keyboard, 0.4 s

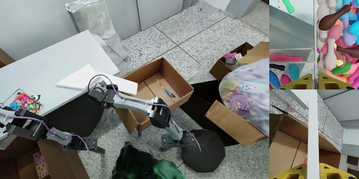R -145 791 422, 6 57 82, 30 -79 53, 9. L -707 793 229, -23 97 12, 51 1 86, 2. Camera 988, -2 89 46, 100 2 0

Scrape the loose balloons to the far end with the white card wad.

R> a84 f2 w2 i8 q16 l8 x9 L> x2
